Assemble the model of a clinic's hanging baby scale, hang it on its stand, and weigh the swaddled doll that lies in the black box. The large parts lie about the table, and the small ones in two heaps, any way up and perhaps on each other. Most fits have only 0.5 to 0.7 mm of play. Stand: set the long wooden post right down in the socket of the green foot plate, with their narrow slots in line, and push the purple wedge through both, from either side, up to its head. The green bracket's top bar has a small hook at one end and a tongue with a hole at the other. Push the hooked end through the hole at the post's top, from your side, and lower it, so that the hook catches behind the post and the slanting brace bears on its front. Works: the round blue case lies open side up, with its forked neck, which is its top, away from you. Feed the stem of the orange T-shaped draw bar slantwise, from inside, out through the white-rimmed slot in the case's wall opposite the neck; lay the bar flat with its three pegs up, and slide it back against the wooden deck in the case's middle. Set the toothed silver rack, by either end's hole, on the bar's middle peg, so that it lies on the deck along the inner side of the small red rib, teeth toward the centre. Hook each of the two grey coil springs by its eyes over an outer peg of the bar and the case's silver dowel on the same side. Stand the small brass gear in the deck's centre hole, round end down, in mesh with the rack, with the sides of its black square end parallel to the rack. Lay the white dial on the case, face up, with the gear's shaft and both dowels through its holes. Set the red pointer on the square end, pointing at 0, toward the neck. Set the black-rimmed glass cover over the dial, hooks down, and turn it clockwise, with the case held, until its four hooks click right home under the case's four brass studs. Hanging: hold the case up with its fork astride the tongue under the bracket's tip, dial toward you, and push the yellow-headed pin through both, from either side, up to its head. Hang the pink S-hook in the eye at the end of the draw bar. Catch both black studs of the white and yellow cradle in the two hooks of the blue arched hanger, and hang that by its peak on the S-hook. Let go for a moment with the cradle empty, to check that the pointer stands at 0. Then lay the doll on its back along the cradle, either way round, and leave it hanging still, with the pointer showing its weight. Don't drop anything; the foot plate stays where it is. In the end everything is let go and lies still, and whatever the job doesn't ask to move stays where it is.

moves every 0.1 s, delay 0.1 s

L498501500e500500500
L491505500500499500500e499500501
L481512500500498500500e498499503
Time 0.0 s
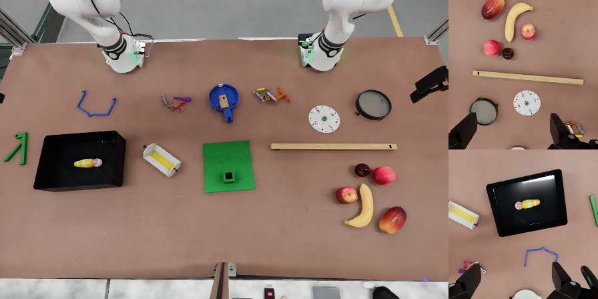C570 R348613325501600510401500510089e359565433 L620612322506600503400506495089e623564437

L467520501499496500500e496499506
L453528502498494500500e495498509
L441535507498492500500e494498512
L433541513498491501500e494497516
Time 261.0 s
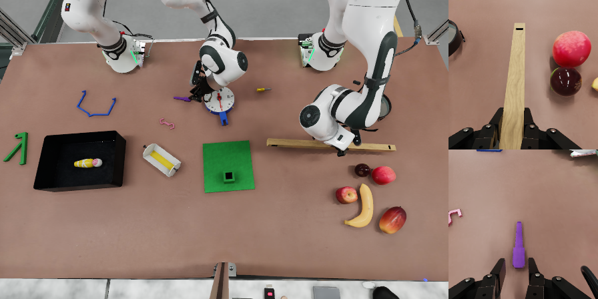C570 R453723401434574511516500599032e422592441 L623712330565576500500500400027e598578415

L424434486498500529490
L421440481498500527490
L420444477498499526490
L419448473498499525490
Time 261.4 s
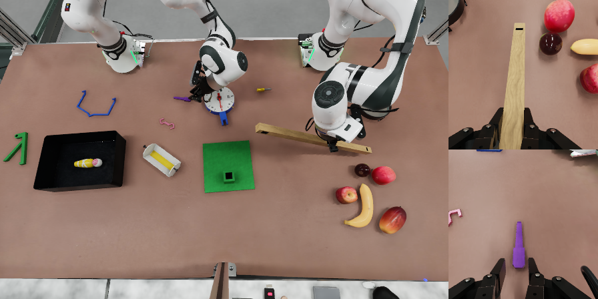C570 R453723400434574511516500599032e422592440 L599696327540592498501498400027e606570424

L418450471499499524490
L418451470499499524490
L418452468499499523490
L417454466498499523490
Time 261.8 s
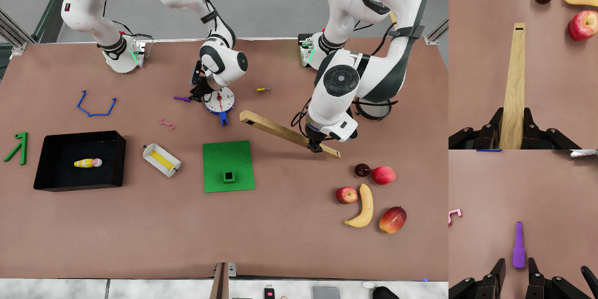C570 R453723400434574511516500599032e422592440 L572683321514599498502497400027e606570425

L417457464499499523490
L415460462499499524490
L415461461499499525490
L415460460499499526490
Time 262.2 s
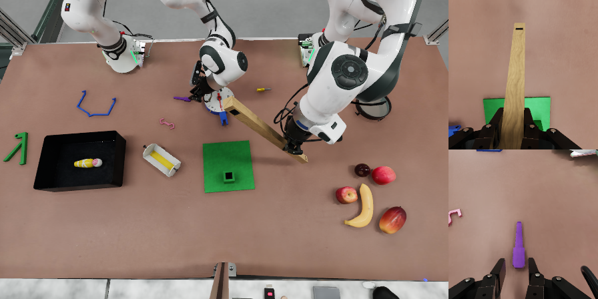C570 R453723400434574511516500599032e422592440 L545672315489599497504498400027e603572423

L414459460499499527490
L417459460499499529490
L419459460498499531490
L432467462498499528490
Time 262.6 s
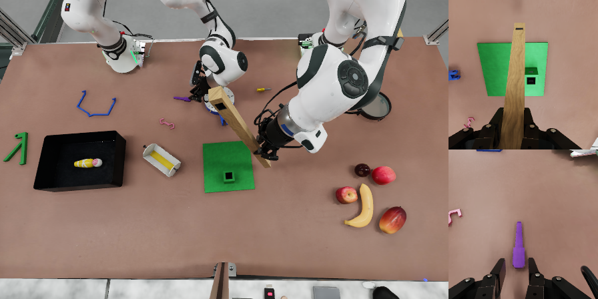C570 R453723400434574511516500599032e422592440 L519662309462592498506500400027e598577416

L443475465498498526490
L461485470498498519490
L474491474497498515490
L487494479497499509490
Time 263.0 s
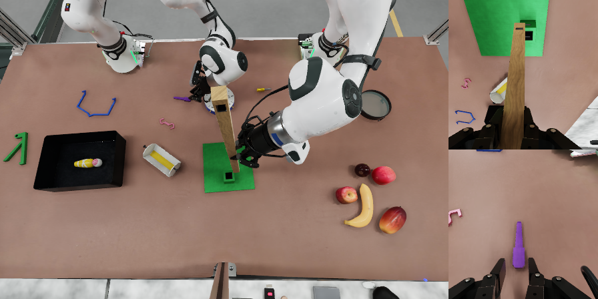C570 R453723400434574511516500599032e422592440 L502658303441581498506502400027e595582410

L494493483497499506490
L498490485498499504490
L499487486498499504490
L499485486498499504490
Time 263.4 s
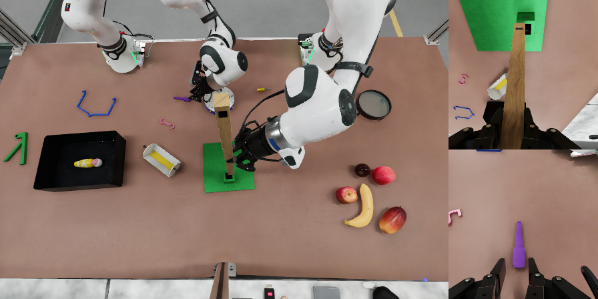C570 R453723400434574511516500599032e422592440 L500661302439579498506502400027e595584408

L499486486498499504490
L499486486498499504490
L499487487498499503490
L500489488498499503490
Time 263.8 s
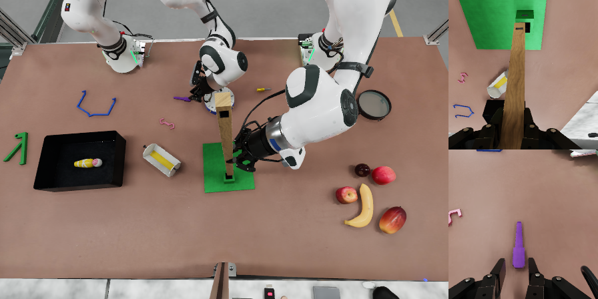C570 R453723400434574511516500599032e422592440 L499659301438578498506502400027e595584408

L500493492
L499497496
hold
L498501500
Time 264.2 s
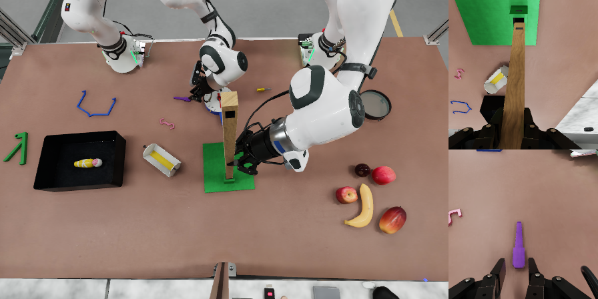C570 R453723400434574511516500599032e422592440 L500657298436577496507501400027e596584407

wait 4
L501501502
L502502503
L502505505
L503509506
L503511506
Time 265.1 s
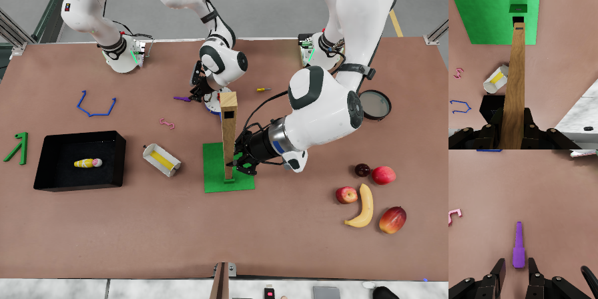C570 R453723400434574511516500599032e422592440 L499657298436576496507501400027e596585407

L503511506
L503508505
L502505505
L502503505
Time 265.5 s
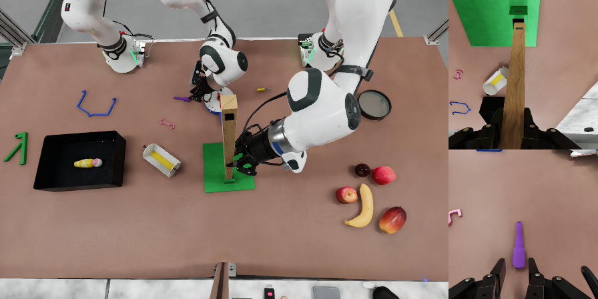C570 R453723400434574511516500599032e422592440 L499659299436576496507501400027e595585407

L502503505
L502503505
L502502505
L502501505
L502499504
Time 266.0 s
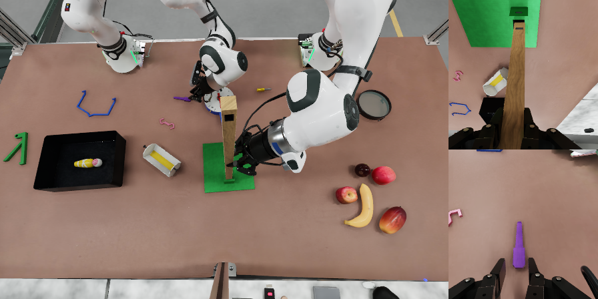C570 R453723400434574511516500599032e422592440 L499661299436577496507501400027e595585407

L502497504
L502496503
L502496503
L502498502
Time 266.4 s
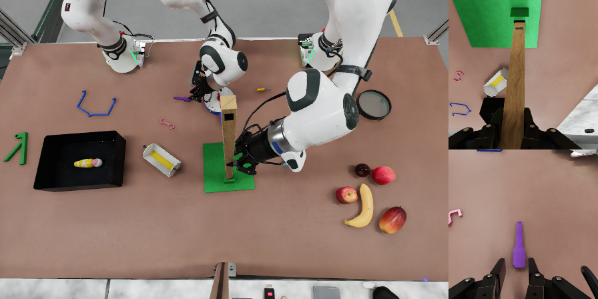C570 R453723400434574511516500599032e422592440 L500661299436577496507501400027e595584407

hold
hold
hold
hold
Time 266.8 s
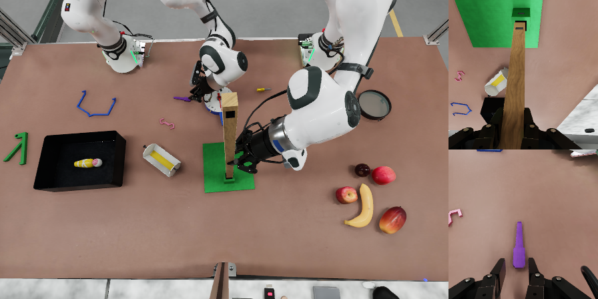C570 R453723400434574511516500599032e422592440 L500660300436577496507501400027e596584408

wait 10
L499501499499500500490
L498503499
L499505500
L499507500
L500508500
